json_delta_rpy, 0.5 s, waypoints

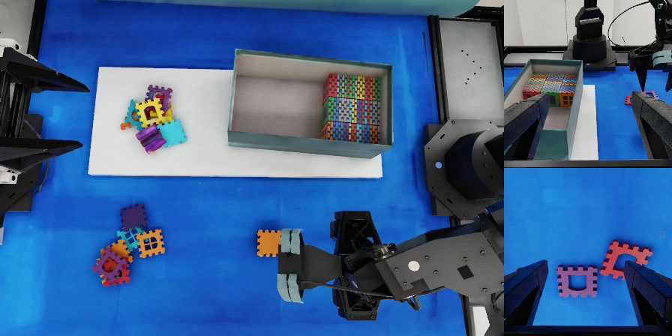R -171 -172 78, -1 0 -100, 100 -1 -1, 58. L -2 188 297, -1 -100 2, -100 1 2, 61. Camera -130 10 655, 20 -5 -98, 1 -100 6

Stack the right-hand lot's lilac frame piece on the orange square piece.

{"right": {"position": {"x": -9.8, "y": -71.6, "z": -32.6}, "rotation": {"roll": 0.0, "pitch": -0.5, "yaw": 0.6}}, "left": {"position": {"x": 0.2, "y": -0.2, "z": 0.3}}}
